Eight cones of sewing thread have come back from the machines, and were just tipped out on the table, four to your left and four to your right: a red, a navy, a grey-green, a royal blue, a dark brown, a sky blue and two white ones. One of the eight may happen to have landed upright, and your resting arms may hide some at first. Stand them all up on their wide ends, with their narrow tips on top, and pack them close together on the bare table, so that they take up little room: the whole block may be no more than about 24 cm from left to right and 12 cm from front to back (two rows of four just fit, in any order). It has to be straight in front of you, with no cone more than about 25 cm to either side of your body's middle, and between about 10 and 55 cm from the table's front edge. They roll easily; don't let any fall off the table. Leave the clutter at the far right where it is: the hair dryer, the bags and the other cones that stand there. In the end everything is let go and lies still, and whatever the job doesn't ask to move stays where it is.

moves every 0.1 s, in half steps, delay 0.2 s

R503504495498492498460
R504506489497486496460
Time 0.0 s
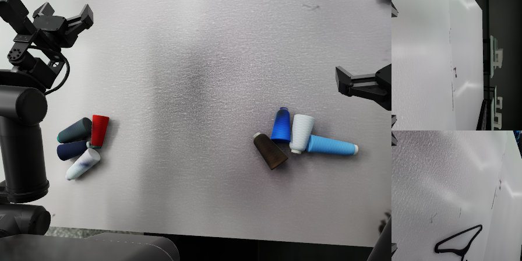C576 R558620305469556577592498538107e543609189 L400626357517528594598500482107e382622222

R511518475495476493460
R517526464492470491480
R527536450490468490493
R530540443490468492500
R523530461493482495500
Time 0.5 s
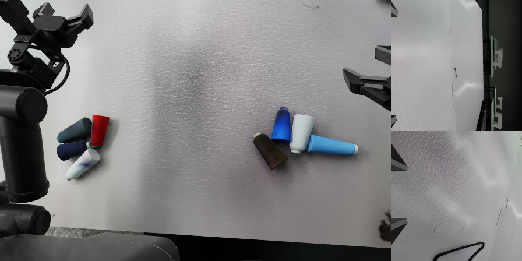C576 R560623300458561568583494556060e548604187 L400626357517528594598500482107e382622222

R523530461493484495500
R522534449493474493500
R524530458493482493500
R524530458493482493500
R525534450495472493500
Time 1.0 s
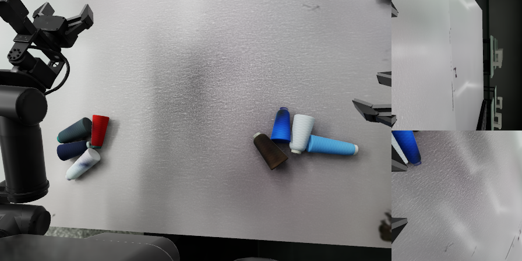C576 R565631288448567554568494573060e553598183 L400626357517528594598500482107e382622222

R522528459495480495500
R522530459493482493500
R522536449492474491500
R520530459493480495500
R519528462493480495500e531466504
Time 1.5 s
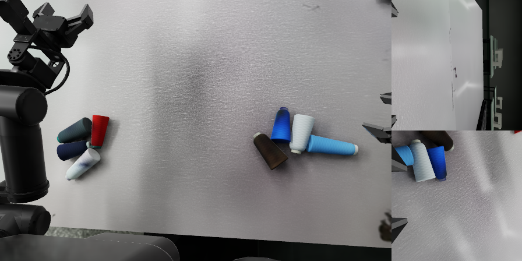C576 R570638278443572540551493586060e558594182 L400626357517528594598500482107e382622222

R519528460493476493500e536460507
R519528460491480494500
R510526467493480495500
R507524474495478495500
R506520480495480495500e530468518
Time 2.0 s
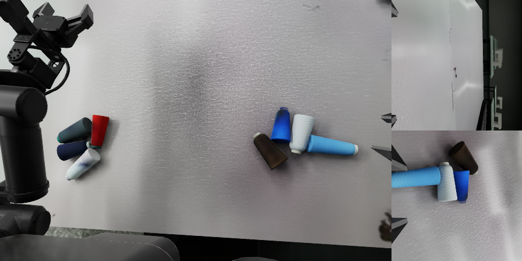C576 R575645268441577524534496594060e564587184 L400626357517528594598500482107e382622222

R506512491495488497500e529464513
R502514489493488497500
R496518491495490497500
R495514495497490496500
R496510499500490498500e515480513
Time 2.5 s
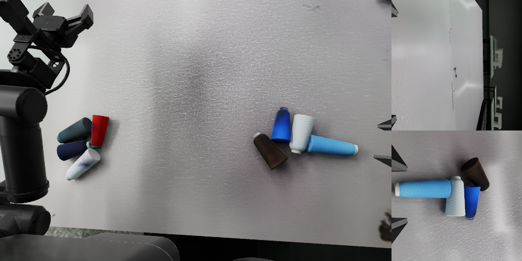C576 R576649264441580513521499598060e569582188 L400626357517528594598500482107e382622222

R498510500498492498500e517478515
R499508494496494499500
R495508495
R496508499
R496508501
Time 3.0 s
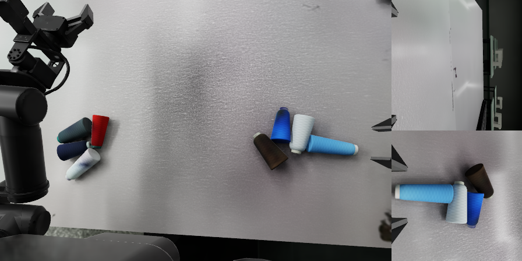C576 R575651264442581508514500599060e571580191 L400626357517528594598500482107e382622222

R498504502e507490503
Re507488503
hold
hold
hold
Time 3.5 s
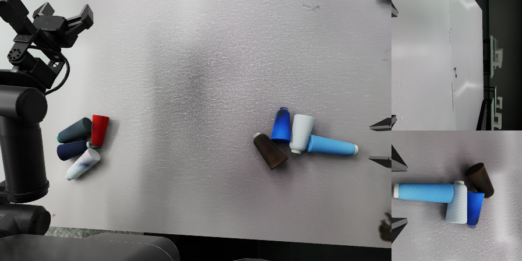C576 R574652264442581508514500599060e572579191 L400626357517528594598500482107e382622222

hold
R489512498
R479524496500504498500
R465542497
R458550496500504500500
R469536500
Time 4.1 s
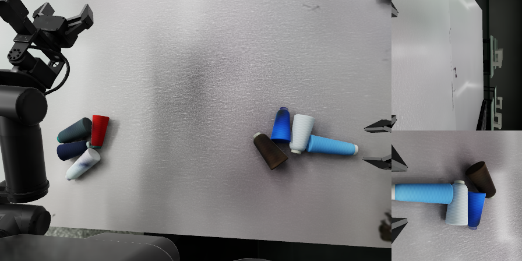C576 R572656264443581509515500599060e571580190 L400626357517528594598500482107e382622222

R476532503
R481534508
R480534504
R487522505
R489518506
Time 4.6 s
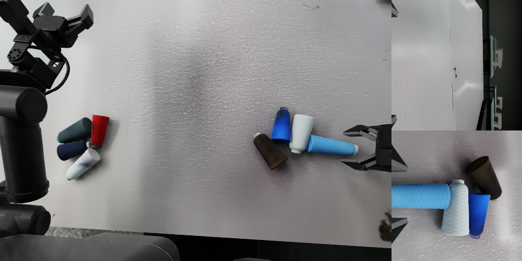C576 R565666263443581510517500599060e569584190 L400626357517528594598500482107e382622222

R491516506
R491514504
R493512504
R495510503
R495508503
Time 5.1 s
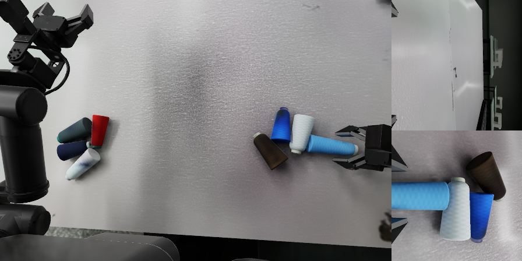C576 R563670264442581510517500599060e568586191 L400626357517528594598500482107e382622222

R495508503
R495508503
R497506505
R499504504500500500460
R499502504500500500460
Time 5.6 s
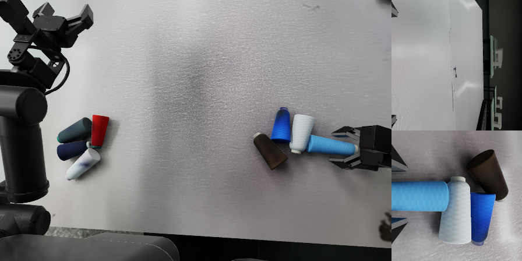C576 R561672264442581510517500599060e567587192 L400626357517528594598500482107e382622222

R498500502500500500460
R500500502500500500464
R500500502500500500464
R500500502500500500464
hold
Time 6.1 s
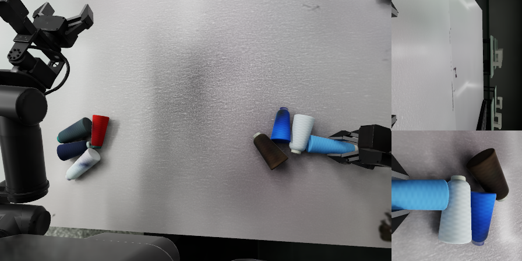C576 R561673265442581510517500599037e567588192 L400626357517528594598500482107e382622222

hold
R500488500 L500500498498502500460
R500476500 L499502496496506501460
R500452500 L495500493495510503462e452488505
R500434498502498498490 L492500489493510504481e442486507
R502446498 L493500493495508505494
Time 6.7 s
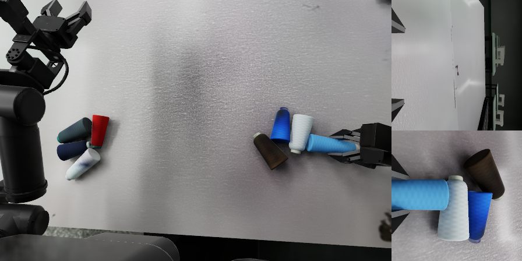C576 R561670265442581510517500599037e567586191 L400627357520530593598499479075e380621222

R499446496499490494490 L498502490495508503500
R495436497498482490490 L495504487494510501500
R495430505502478489490 L491502485494510501500
R488440502504474487490 L486506478493510504500
R482448504505468485490 L484508471491512504500e455484489
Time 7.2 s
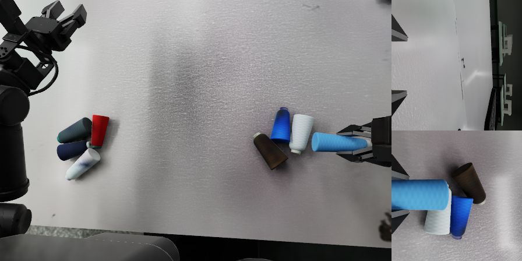C576 R560654265445584505508500600037e570579187 L399627354527535590596500471063e371619222

R473466505507464484490 L478510463491512504500e452482483
R469486508509462486490 L476512460491514504500
R459496508512462489490 L475514454489514504500
R453498511513464491490 L470514453489512504500
R445498513515464491490 L472514451491512504500
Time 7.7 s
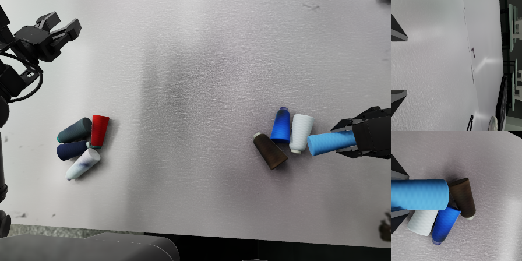C576 R554646266457590496478494597037e573574189 L395629346536543583592500461063e361615219

R440498516517464493490 L471516449491514504500
R434498515519464494490 L471516449491514504500
R434498517521464494490 L469514449491512504500
R432498516522466496490 L471516449489512504500
R430496516522466498490 L471514449489514504500
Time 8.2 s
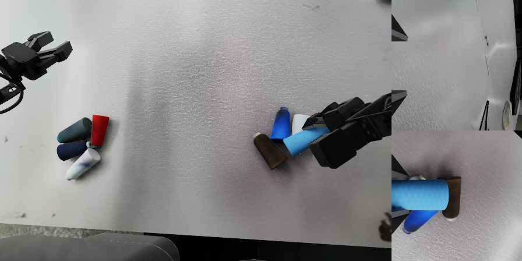C576 R541646270465594497449484584037e575573193 L388632334544550574586499450063e351609211

R430496516524468497490 L471514449491514504500
R432496518526468495490 L471514449491512504500
R430498516526468497490 L471516449489512504500
R430496516526470497490 L472514451491514504500
R430496516526470497490 L471516449491514504500
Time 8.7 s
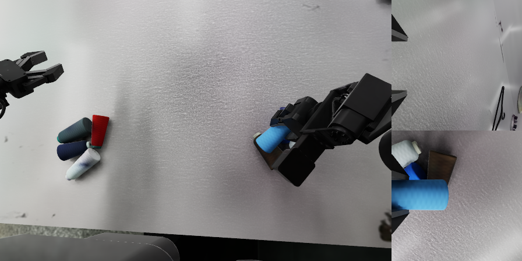C576 R524646274469595508426471561037e576573198 L382636321551558564580496440063e343602203

R428496516528470497490 L469518447489512504500
R430496516530472496490 L469516449489512504500
R428496516528474497490 L469516449489514504500
R428496516528474497490 L469518449489514504500
R428494518530474496490 L469518449491512504500
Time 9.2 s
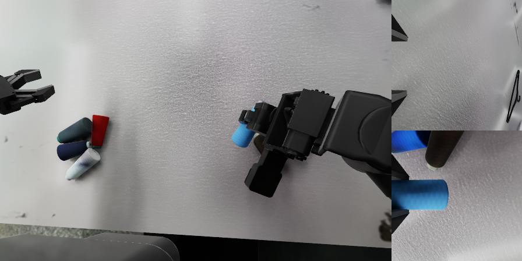C576 R508646278470592524412464532037e575577204 L376639308557564552572493431063e338594197

R425494515530474496490 L469516449491512504500
R425494515530474498490 L469516447489512504500
R427494514530474498490 L470514451489512504500
R429496514532476496490 L472516451489514504500
R433496513531476494490 L473514454491514504500
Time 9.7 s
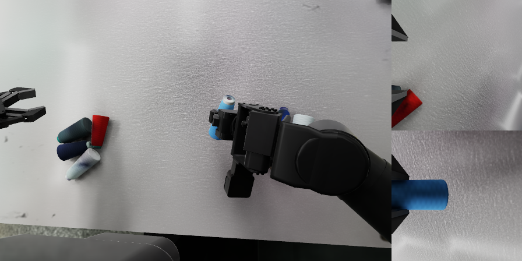C576 R491646283468585541407464501037e570587207 L369642296560570539563488423063e335587191

R436496509529478494490 L475514458491512504500
R447494509531478494490 L478512463489512504500
R452496505531478494490 L481510467489514504500
R460498504531478492490 L482506473491514504500
R464498501531480492490 L485508476491512504500
